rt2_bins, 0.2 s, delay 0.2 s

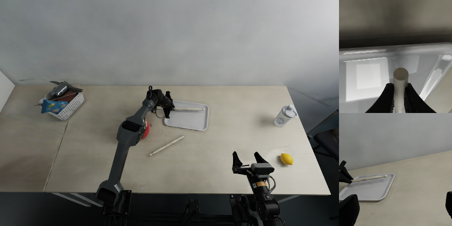R 179 -279 203, 98 13 -16, 10 -97 -20, 100. L 530 53 43, 24 -42 -87, 97 2 25, 13. Camera -144 35 1022, 55 3 -84, 4 -100 -1

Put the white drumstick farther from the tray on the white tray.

0 128 128 128 128 128 128 0 128 128 128 128 128 128 255
